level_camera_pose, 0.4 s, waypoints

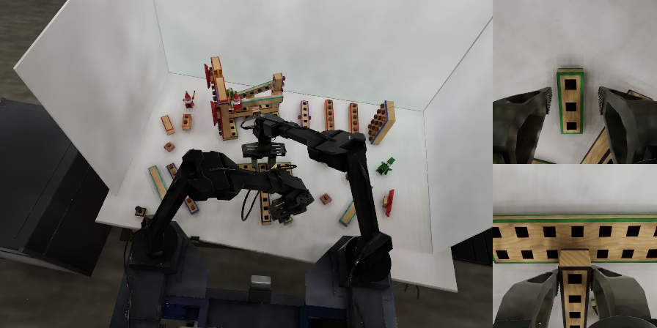R 67 942 522, 1 97 -23, 100 0 4, 31. L 146 948 344, 0 100 -2, -90 -1 -43, 47. Camera 996, 1 87 50, 100 -1 0
R517735381501597477600500504031 L537737336500600498410499457047

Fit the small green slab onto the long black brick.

R517736381501597476600500504000 L536738336500600499410499457047
